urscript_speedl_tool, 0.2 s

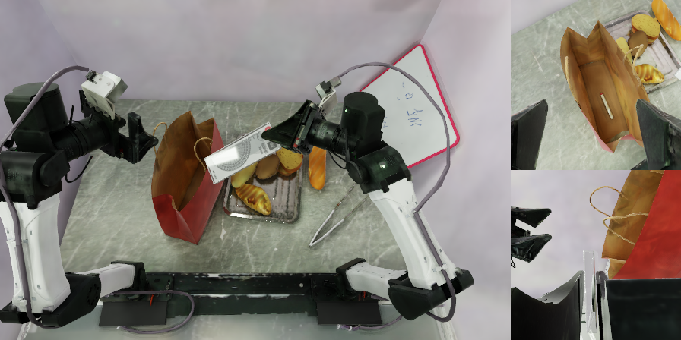R 47 537 413, -84 20 51, 39 87 30, 9. L -237 523 407, 48 41 77, 85 0 -53, 86. Camera 971, 2 86 51, 100 -3 0

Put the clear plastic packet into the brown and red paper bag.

speedl(in_tool([-0.003, -0.013, -0.005, -0.12, 0.05, -0.39]), a=5) # right
rq_move(247) # right
speedl(in_tool([-0.039, -0.092, -0.023, 0.38, -0.08, -0.20]), a=5) # left
rq_move(1) # left
